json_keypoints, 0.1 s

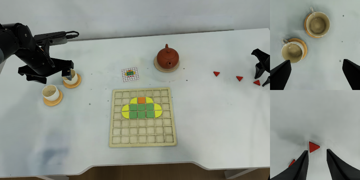R 411 -431 33, -1 1 -100, -92 -40 1, 31. L 411 288 120, 17 -2 -98, 6 -100 3, 83. Camera 20 -2 630, 54 4 -84, -3 -100 -7
{"right": {"points": [411.8, -432.0, 153.0, 433.8, -420.6, 32.9, 387.2, -440.8, 33.2]}, "left": {"points": [390.1, 290.5, 238.2, 413.8, 236.9, 121.4, 407.8, 340.1, 118.6]}}

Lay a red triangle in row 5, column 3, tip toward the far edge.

{"right": {"points": [414.2, -434.0, 155.1, 439.1, -423.7, 35.5, 392.7, -443.6, 34.8]}, "left": {"points": [390.2, 290.5, 238.2, 413.8, 236.5, 121.5, 407.7, 340.0, 118.4]}}
